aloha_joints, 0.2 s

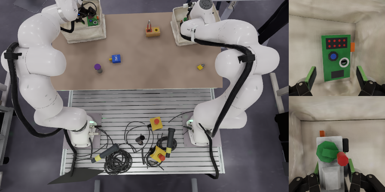R joints -8 15 16 -121 -8 151 6, 649 -326 47, 29 4 -96, 16 -99 1, 56. L joints -5 17 3 -107 -17 137 -4, 685 348 95, 23 -20 -95, 22 -94 25, 82. Camera -141 -26 1069, 28 0 -96, -1 -100 -1
[-0.090, 0.288, 0.046, -1.861, -0.289, 2.386, -0.066, 0.99, -0.131, 0.258, 0.275, -2.105, -0.138, 2.644, 0.096, 0.68]

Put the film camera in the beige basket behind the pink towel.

[-0.097, 0.330, 0.043, -1.858, -0.298, 2.428, -0.067, 1.00, -0.132, 0.253, 0.276, -2.107, -0.135, 2.638, 0.094, 0.73]
